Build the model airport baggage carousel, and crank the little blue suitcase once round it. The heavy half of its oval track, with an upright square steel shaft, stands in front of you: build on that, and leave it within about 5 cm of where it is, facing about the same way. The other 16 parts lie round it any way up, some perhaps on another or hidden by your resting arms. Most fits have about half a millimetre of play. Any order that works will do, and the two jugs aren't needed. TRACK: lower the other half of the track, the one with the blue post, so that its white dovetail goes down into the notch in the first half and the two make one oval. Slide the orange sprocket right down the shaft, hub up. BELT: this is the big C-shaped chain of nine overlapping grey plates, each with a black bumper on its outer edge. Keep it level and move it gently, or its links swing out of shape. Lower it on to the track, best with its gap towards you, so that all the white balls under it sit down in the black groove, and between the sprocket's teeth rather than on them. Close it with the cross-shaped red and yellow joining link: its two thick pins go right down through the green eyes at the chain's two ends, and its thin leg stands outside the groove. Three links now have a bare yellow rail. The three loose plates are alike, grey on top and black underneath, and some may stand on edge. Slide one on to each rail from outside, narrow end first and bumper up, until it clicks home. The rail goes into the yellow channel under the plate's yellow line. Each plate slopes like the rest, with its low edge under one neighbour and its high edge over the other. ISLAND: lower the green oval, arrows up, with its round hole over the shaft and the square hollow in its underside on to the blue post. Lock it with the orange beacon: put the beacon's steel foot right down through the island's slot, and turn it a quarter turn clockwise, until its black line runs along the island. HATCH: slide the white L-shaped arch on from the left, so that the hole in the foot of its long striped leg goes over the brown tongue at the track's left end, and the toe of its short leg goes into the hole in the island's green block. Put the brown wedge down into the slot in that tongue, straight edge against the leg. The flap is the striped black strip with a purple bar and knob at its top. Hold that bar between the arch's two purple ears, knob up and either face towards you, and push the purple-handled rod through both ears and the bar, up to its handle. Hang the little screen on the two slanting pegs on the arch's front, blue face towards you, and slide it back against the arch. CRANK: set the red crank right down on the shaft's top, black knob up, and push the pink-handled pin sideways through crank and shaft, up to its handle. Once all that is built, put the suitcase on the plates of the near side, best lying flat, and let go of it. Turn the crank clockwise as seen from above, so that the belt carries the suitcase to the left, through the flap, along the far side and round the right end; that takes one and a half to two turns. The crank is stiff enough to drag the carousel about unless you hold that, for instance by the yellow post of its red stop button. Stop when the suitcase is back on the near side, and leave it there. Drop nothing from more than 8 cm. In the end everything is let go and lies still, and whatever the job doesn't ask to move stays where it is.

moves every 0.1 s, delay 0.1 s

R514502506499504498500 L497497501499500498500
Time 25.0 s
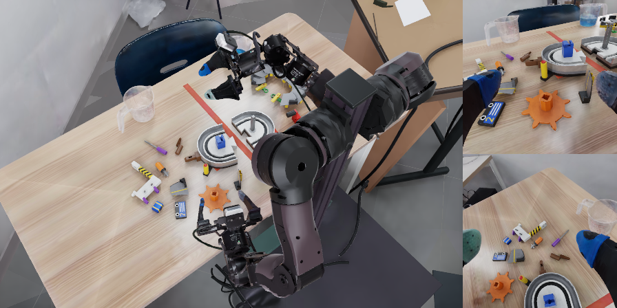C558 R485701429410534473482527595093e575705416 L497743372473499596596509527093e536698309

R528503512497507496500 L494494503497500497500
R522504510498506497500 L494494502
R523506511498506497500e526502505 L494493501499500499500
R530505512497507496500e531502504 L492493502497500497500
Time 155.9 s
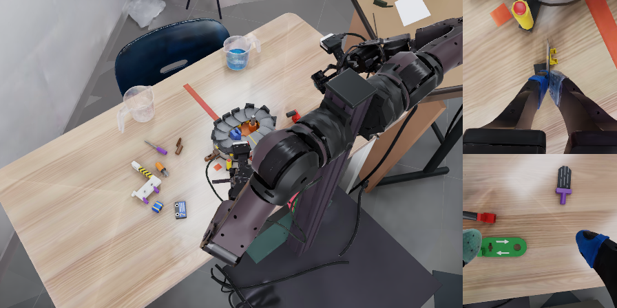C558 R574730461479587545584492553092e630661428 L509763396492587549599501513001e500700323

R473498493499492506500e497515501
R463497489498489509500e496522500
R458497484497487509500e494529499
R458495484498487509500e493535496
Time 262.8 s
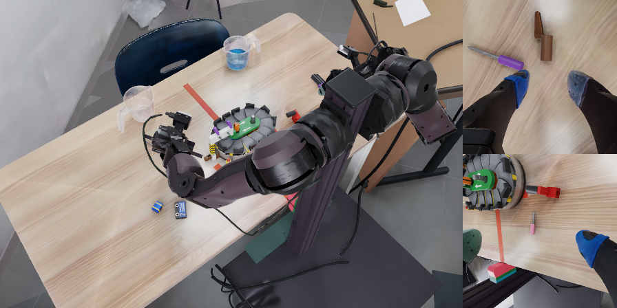C558 R573734450434575505569558543092e623701396 L463760418500589545594516469038e487696353

hold
L498507505500501501500
L499513510
L501510508
L502507508
L499509507500501500500
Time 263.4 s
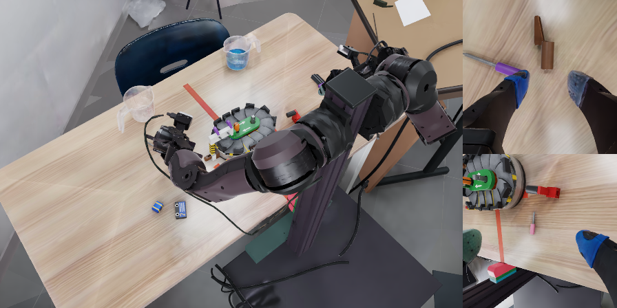C558 R573734450434575505569558543092e623701396 L463764421500589545593516469038e488696357

L500510507e501495518
L501505506
L499503505
L499504505
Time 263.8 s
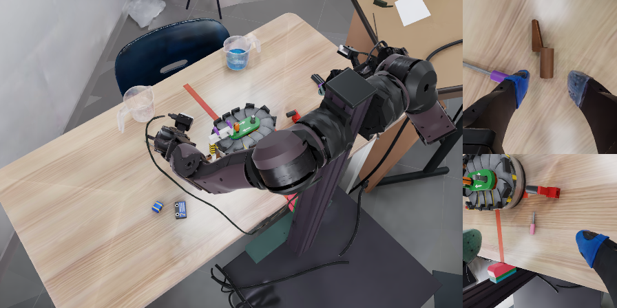C558 R573734450434575505569558543092e623701396 L463767423500589545593516468038e489695362

L500506504
L500503504
L500503504
L500505504
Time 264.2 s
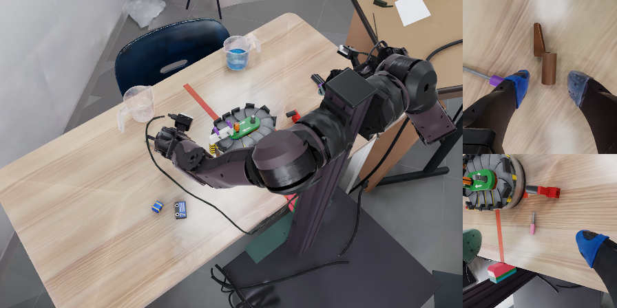C558 R573734450434575505569558543092e623701396 L463769424500589545593517468038e490695365

L501504502
L502503500499501501463
L502503499499501500463
L501502499499501500478
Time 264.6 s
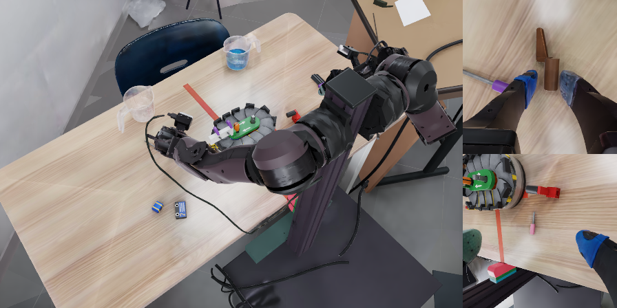C558 R573734450434575505569558543092e623701396 L462770425499589546593517468014e491694368

L501501499499500500487
L501501499499500500487
L501502498499500500487
L501501498
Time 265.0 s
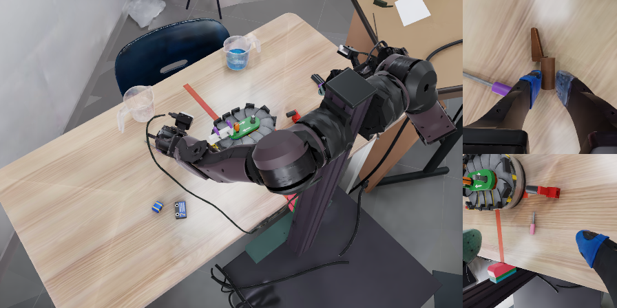C558 R573734450434575505569558543092e623701396 L463770425499589545593517467014e492694368

hold
L501502499
L500501498
L498501498
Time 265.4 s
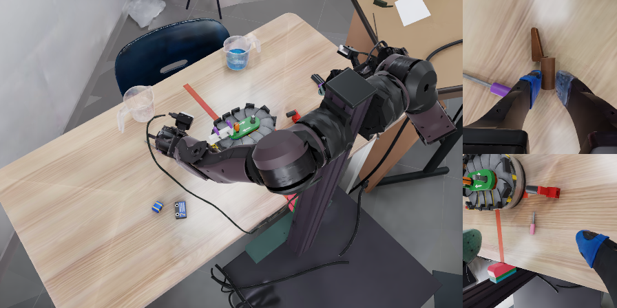C558 R573734450434575505569558543092e623701396 L463770425500589545593517467014e492694368

hold
hold
L499501498
L499501498
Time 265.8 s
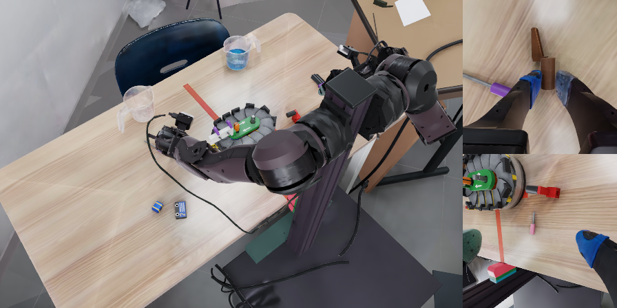C558 R573734450434575505569558543092e623701396 L463770425500589545593517467014e492694368

hold
hold
R488497492499499502460 L500491499
R476493483497499503460 L500482498
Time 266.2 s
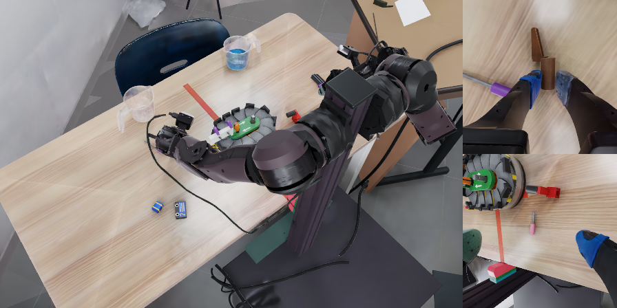C558 R572734449434575505569559542078e622701395 L463769425499590543593517466014e491694366

R480494486497499503460 L499484501
R479494486498498503462 L498482504505500498490
R473493483497498503474 L501479502505501498490
R468491479497497504490 L500476501505501498490
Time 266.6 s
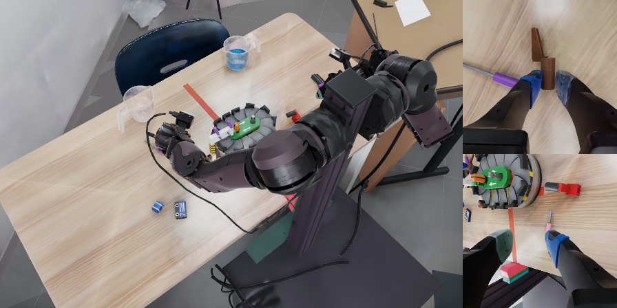C558 R563732443431572500566563541022e620702394 L464764423500590543593516466014e487694359

R468491480497497503500 L505471497506503496490
R468491479496497503500 L510466494508505495490e484486469
R467490480496498504500 L511464492509505495490e483482468
R469490481497498504500 L515467490508505496490
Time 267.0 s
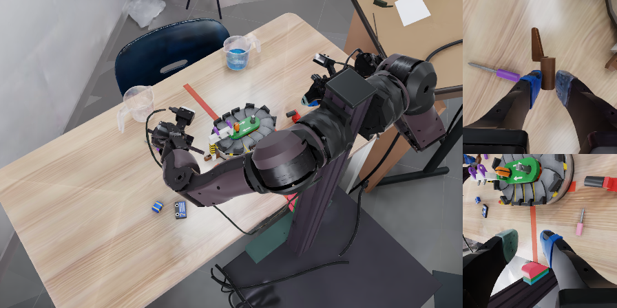C558 R551729435429570494563568538022e616705393 L468754419509587549591512461014e483691348

R470490481497497504500 L520467494510505495490
R470490481497498504500 L526469493511506493490
R479493487498499503500 L516478496508504495490
R482493489499498503500 L518479498508504496490
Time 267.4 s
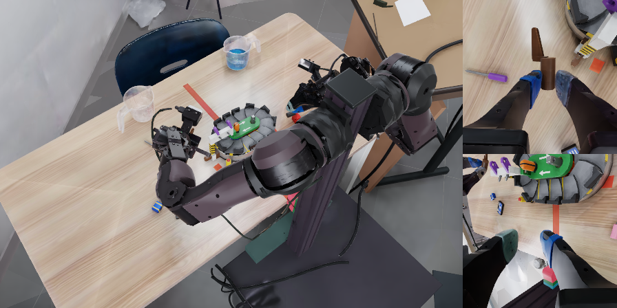C558 R541726428426567489559572537022e612707394 L475745415518581556589511456014e481686338

R481494489499499503500e495502504 L526475499511505495490e496485482
R479493487498498503500e494502504 L529474498512505494490e496484482
R489496492 L529478496510505495490
R495497498 L532477500512504494490
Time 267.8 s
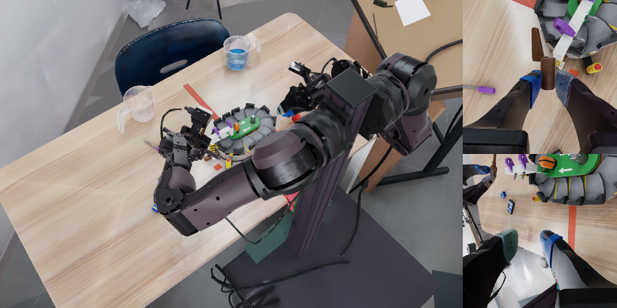C558 R535725424425564486557574536022e610708394 L485738413526572565587511452014e480683331

L537479499513505494490
L525485499509503496490
L526488500508503496490
L531487503511503495490
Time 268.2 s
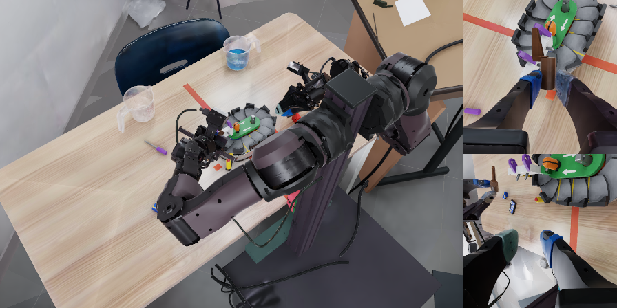C558 R535724424425564486557574536022e610708395 L498733413533560573585513450014e482682326

L540486503512505494490
L528491501508504496490
L529495503508503496490
L530496506510502496490
